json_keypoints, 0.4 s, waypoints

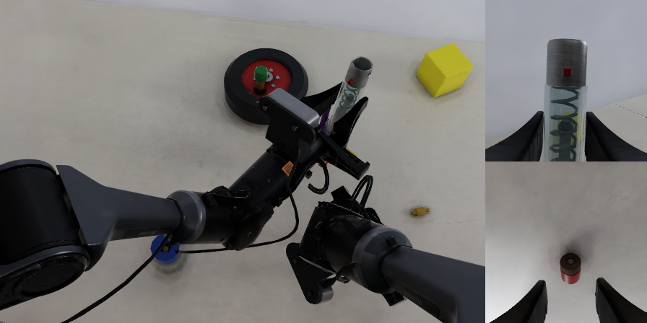R 260 -221 57, 24 -44 -87, 88 48 1, 39. L 412 -147 196, 80 -59 9, -59 -81 2, 30. Camera 10 -61 722, 48 7 -87, 14 -99 0
{"right": {"points": [230.9, -169.0, 161.1, 234.2, -235.4, 56.9, 285.9, -207.2, 57.3]}, "left": {"points": [315.9, -76.2, 185.2, 397.5, -166.9, 196.9, 427.1, -126.7, 196.0]}}

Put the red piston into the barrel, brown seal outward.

{"right": {"points": [244.5, -192.2, 120.6, 246.8, -258.5, 16.2, 299.6, -230.2, 16.6]}, "left": {"points": [315.9, -76.2, 185.1, 406.3, -154.9, 196.6, 418.2, -138.8, 196.2]}}
